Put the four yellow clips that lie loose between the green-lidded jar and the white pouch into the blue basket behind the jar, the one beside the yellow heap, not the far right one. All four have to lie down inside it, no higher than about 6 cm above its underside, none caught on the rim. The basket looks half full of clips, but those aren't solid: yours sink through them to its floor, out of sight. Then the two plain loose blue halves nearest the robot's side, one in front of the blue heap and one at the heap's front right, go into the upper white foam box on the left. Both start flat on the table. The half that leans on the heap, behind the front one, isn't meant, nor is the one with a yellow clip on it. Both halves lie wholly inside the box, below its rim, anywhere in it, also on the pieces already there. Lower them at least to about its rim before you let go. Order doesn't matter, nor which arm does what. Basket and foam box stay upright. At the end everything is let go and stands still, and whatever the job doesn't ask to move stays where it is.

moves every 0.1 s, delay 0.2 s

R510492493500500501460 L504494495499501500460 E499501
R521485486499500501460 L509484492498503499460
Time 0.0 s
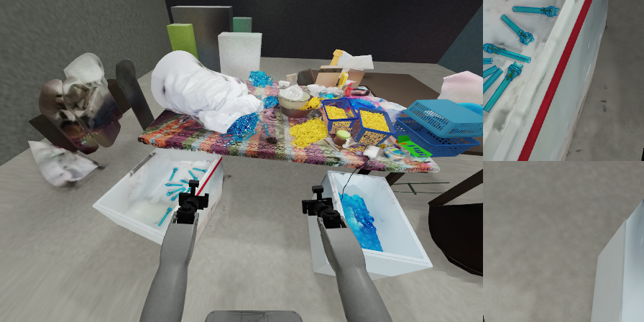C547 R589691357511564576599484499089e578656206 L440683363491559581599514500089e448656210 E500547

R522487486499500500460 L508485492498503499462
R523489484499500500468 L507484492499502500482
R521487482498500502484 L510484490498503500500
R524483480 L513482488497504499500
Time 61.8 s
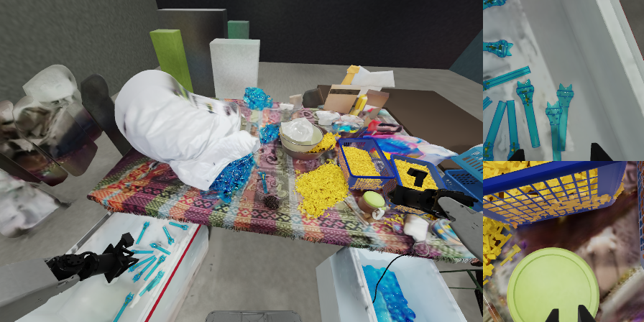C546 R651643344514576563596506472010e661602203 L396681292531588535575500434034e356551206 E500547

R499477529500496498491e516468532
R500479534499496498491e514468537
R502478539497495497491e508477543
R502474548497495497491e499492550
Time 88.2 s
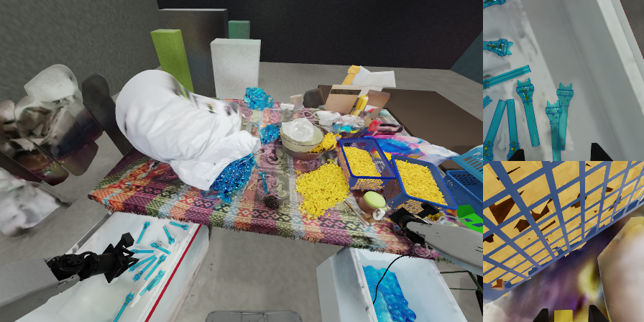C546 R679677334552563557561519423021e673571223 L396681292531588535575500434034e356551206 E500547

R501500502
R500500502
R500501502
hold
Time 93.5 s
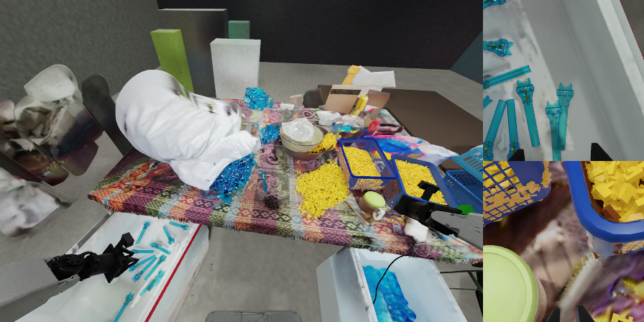C546 R658647339527572563590505456009e676556216 L396681292531588535575500434034e356551206 E500547

R482475543495486500492
R487482537496490500492
R490487534496492500492
R492492523497495500492
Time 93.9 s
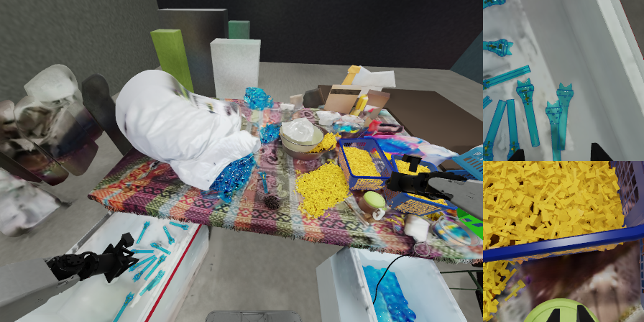C546 R651637356515577561597501475009e675561224 L396681292531588535575500434034e356551206 E500547

R495494526498497501492
R498496531496497501492
R503495538496497500492
R496495529498498501492
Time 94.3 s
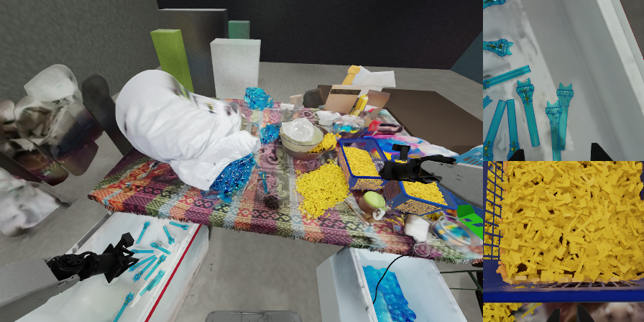C546 R650635366511581557598500481009e672567232 L396681292531588535575500434034e356551206 E500547

R497504526498499501492e489519523
R502513528497500501492
R507522531496501500492
R497521518496499501492
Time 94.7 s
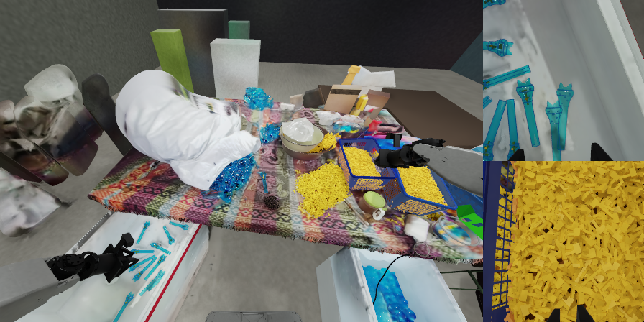C546 R652632379511581557598500482009e668574243 L396681292531588535575500434034e356551206 E500547

R496519519
R501521522499500501492
R508527524
R498522516
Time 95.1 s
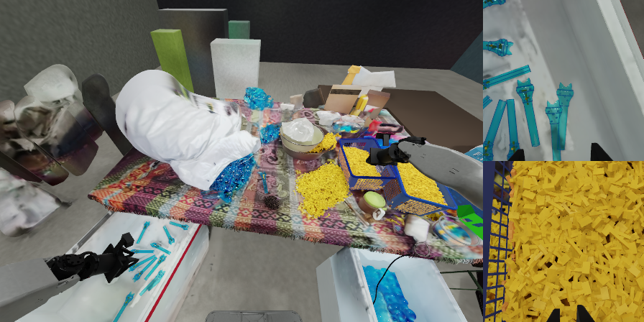C546 R653642387510584554598500483009e663580252 L396681292531588535575500434034e356551206 E500547

R495524513e489504518
R499528516e487505519
R506526518
R503518514
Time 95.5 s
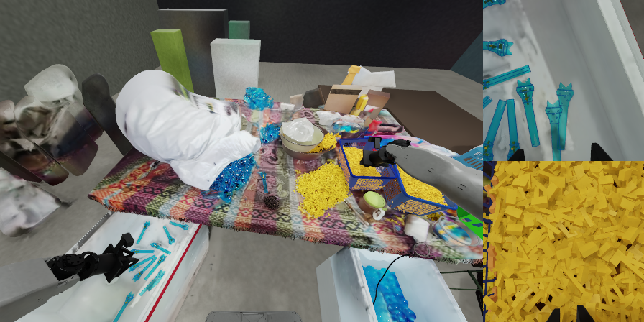C546 R652654393508585552599500484009e657584259 L396681292531588535575500434034e356551206 E500547

R497516512
R497517509
R500516508
R500513506
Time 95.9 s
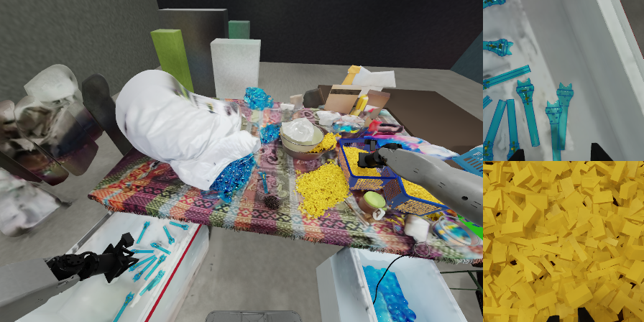C546 R654661398509585552599500483009e653587264 L396681292531588535575500434034e356551206 E500547

R500510505
R500508505
R500507504e496496508
R499506504e496495508
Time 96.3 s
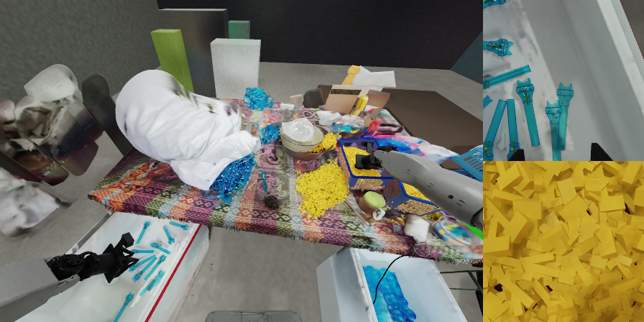C546 R654665400509585552599500483009e650589267 L396681292531588535575500434034e356551206 E500547

R500503506
R500501507
R498502503
R498502501
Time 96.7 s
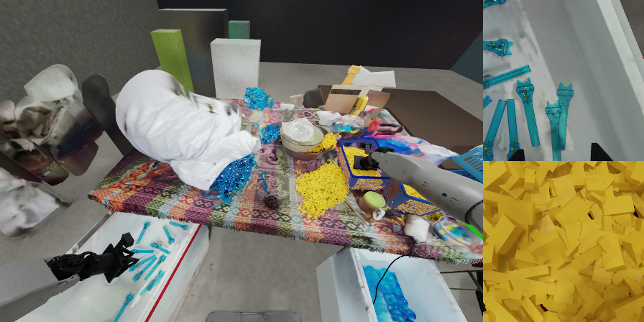C546 R654668401509585552599500483009e649589269 L396681292531588535575500434034e356551206 E500547

hold
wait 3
R500500500499500500514
R500500499499500500510
R500499500500500500508
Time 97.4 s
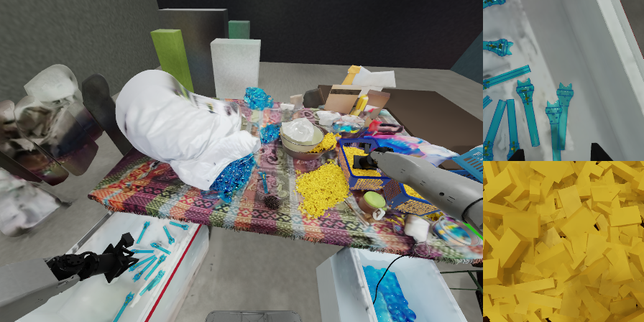C546 R654668402509585552599500483010e648589270 L396681292531588535575500434034e356551206 E500547

hold
hold
hold
R498480490
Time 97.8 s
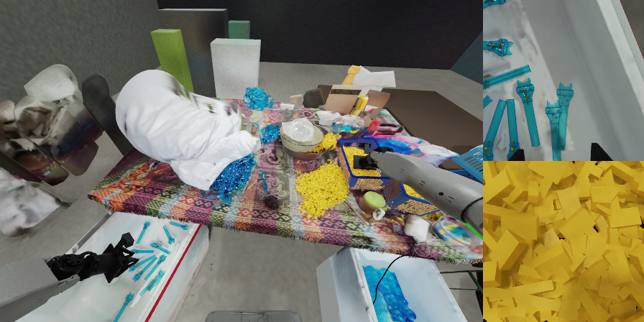C546 R654668402509585552598500483017e649588269 L396681292531588535575500434034e356551206 E500547

R496461481
R499448474
R508446470
R504450466
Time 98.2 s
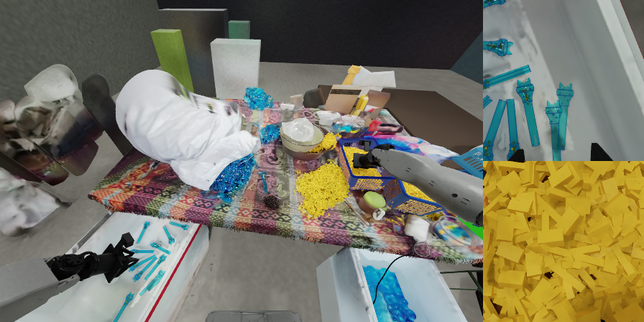C546 R650657397508585553599500484018e655584263 L396681292531588535575500434034e356551206 E500547

R498452464501499500500
R497465464502499499500
R497477464503500499500
R499485464
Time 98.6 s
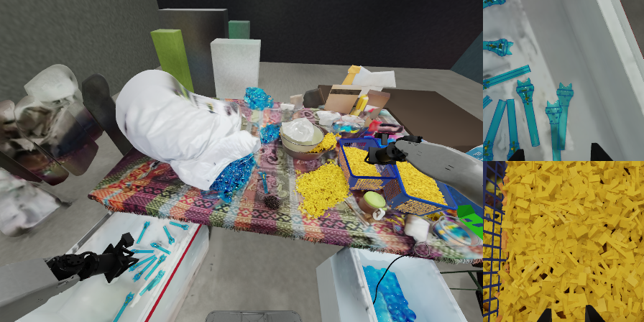C546 R649637384508584554599500485018e665575250 L396681292531588535575500434034e356551206 E500547

R500494474
R501498475502498499500
R500501469504497499500
R498505458503496499500
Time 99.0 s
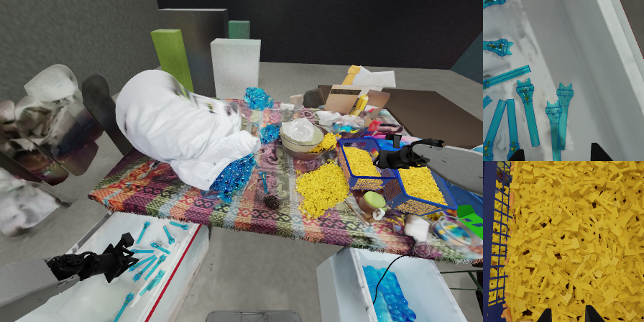C546 R649633374509582557599500484018e671568238 L396681292531588535575500434034e356551206 E500547

R506504470
R510505473500494497500
R508508472501488497500
R509509470501489498500
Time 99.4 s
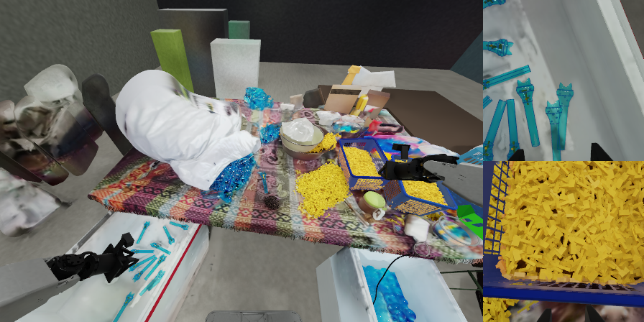C546 R649634362506580560600499491018e674562227 L396681292531588535575500434034e356551206 E500547

R519515468500488496500
R519514470500484496500
R519516470499482496500
R522517472499483496500
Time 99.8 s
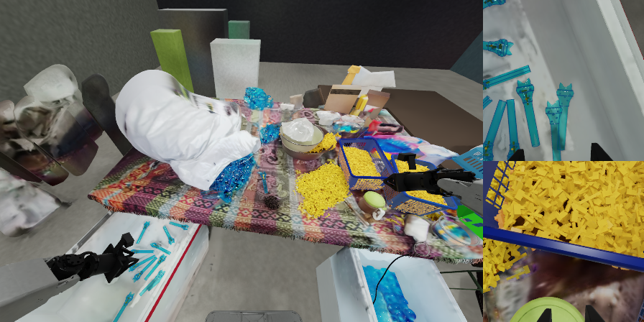C546 R651639351495578562599496514018e676557219 L396681292531588535575500434034e356551206 E500547

R524517474500484495500
R523518475500483495500
R522520474499483496500
R522521475499483496500
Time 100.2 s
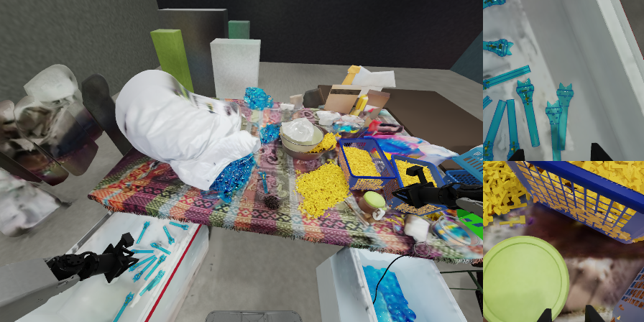C546 R658646341483579559591490540018e676553213 L396681292531588535575500434034e356551206 E500547

R522523476499483496500
R522525477499483496500
R515517486499490498500
R513520489500492498500
